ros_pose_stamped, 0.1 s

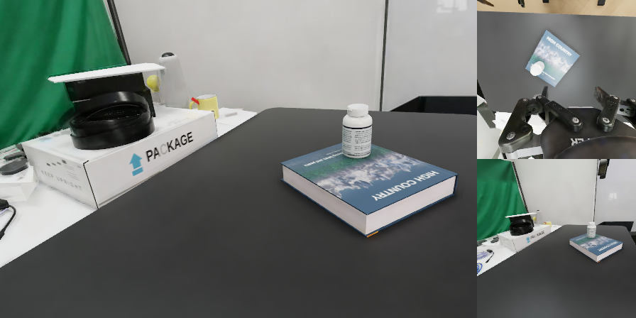R 426 -68 357, 10 -6 -99, -5 100 -6, 90. Camera 325 425 326, 53 -75 -40, -84 -54 -12
pose: {position: {x: 0.4265, y: -0.0677, z: 0.3567}, orientation: {x: -0.025, y: 0.998, z: -0.029, w: 0.051}}
gripper: {position: 0.0900}

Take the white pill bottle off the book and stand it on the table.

pose: {position: {x: 0.4470, y: -0.1240, z: 0.2906}, orientation: {x: 0.031, y: 0.999, z: -0.024, w: 0.033}}
